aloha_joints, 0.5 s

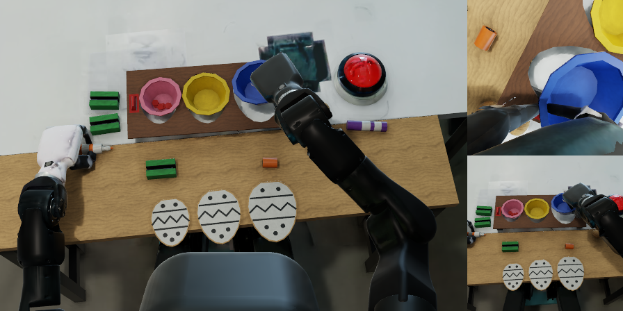R joints -60 -19 38 17 -59 8 51, 589 -76 100, 6 -1 -100, 82 56 4, 6, tips -29 109 168, -34 137 179, -33 98 111, -53 109 113, -68 107 107. L joints -25 25 5 15 61 -5 -23, 514 305 10, 2 -26 -96, 100 3 1, 19, tips -26 130 118, -19 179 120, -5 129 78, 15 132 75, 29 136 74. Camera 20 3 1215, 37 0 -93, 0 -100 0
[-0.433, 0.439, 0.085, 0.261, 1.056, -0.081, -0.405, 0.32, -0.026, 0.130, 0.118, -0.019, 0.179, 0.120, -0.005, 0.129, 0.078, 0.015, 0.132, 0.075, 0.029, 0.136, 0.074, -1.054, -0.328, 0.658, 0.299, -1.029, 0.132, 0.895, 0.08, -0.029, 0.109, 0.168, -0.034, 0.137, 0.179, -0.033, 0.098, 0.111, -0.053, 0.109, 0.113, -0.068, 0.107, 0.107]

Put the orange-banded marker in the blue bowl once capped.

[-0.449, 0.448, 0.097, 0.122, 1.050, -0.006, -0.538, 0.00, -0.026, 0.130, 0.118, -0.019, 0.179, 0.120, -0.005, 0.129, 0.078, 0.015, 0.132, 0.075, 0.029, 0.135, 0.074, -1.060, -0.366, 0.668, 0.354, -0.996, -0.047, 0.775, 0.00, -0.029, 0.109, 0.168, -0.034, 0.137, 0.179, -0.033, 0.098, 0.111, -0.053, 0.109, 0.113, -0.068, 0.107, 0.107]
